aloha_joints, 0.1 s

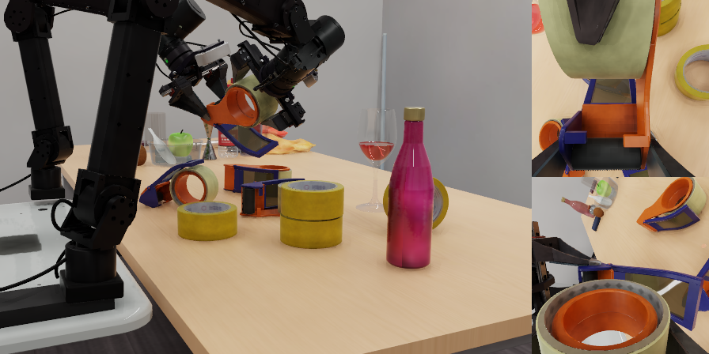R joints 20 102 87 -43 -60 7, 336 -23 223, -7 90 -42, 46 -35 -82, 85. L joints -40 79 71 -41 0 33, 300 62 206, 48 -42 -77, -86 -39 -32, 60. Camera -103 -1048 288, 41 89 -18, 91 -42 0
[-0.694, 1.382, 1.238, -0.709, 0.004, 0.576, 0.68, 0.354, 1.775, 1.521, -0.755, -1.041, 0.128, 0.97]

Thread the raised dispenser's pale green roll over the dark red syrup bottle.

[-0.695, 1.389, 1.239, -0.718, 0.018, 0.577, 0.22, 0.349, 1.863, 1.683, -0.826, -1.059, 0.084, 0.50]
